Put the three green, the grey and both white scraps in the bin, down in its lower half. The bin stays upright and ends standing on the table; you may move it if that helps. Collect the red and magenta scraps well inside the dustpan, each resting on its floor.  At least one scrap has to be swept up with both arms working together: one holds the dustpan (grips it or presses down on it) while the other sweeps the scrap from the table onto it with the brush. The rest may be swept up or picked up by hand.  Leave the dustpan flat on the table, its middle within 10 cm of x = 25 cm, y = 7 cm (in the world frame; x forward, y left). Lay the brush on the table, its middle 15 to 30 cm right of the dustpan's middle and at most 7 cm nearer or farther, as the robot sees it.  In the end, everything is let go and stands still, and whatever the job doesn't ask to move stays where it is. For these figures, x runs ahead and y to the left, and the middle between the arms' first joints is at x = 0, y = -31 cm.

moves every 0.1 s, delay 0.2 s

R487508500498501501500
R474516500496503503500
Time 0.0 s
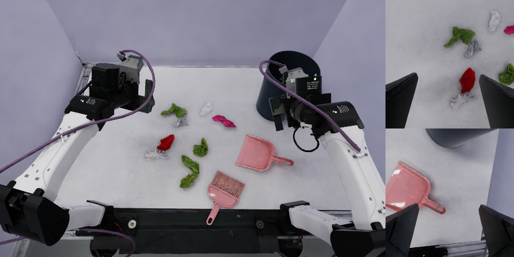C560 R582651351517574565595470509087 L458652371533557575594492465086

R474516500496503503500
R472520499495506503500
R474520498496509503500
R467522499496509503500
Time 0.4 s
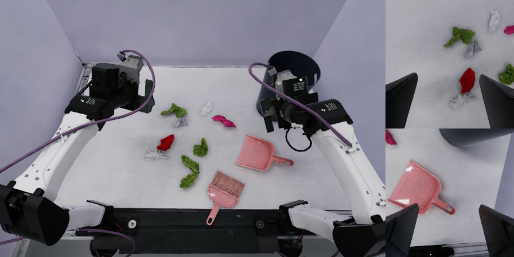C560 R574655351514577562596473512087 L458652371533557575594492465086

R477518499497508502500
R477518499497509502500
R476518499498510502500
R467521499497509503500
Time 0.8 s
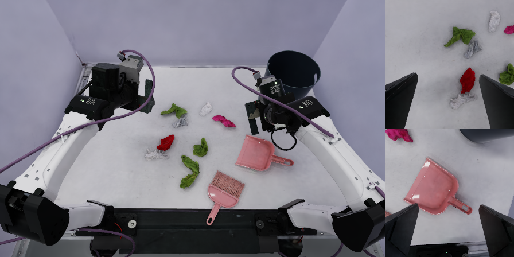C560 R564662350513581557597477510087 L458652371533557575594492465086

R476517500498508502500
R476516500498509503500
R474515501499510503500
R466518501498509503500
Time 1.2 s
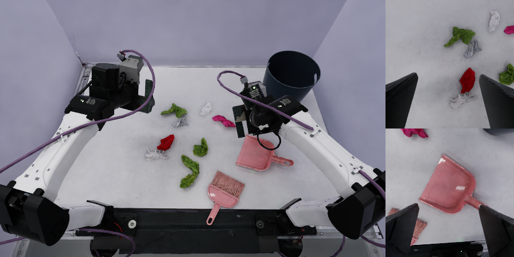C560 R555668350513584552598481507087 L458652371533557575594492465086

R473513503499507502500
R472509505500508504500
R469506507502508505500
R460509507501508506500
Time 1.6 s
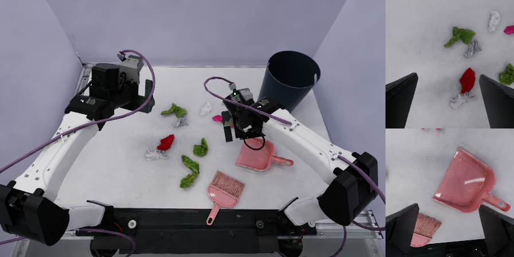C560 R547676348514588545598482504087 L458652371533557575594492465086

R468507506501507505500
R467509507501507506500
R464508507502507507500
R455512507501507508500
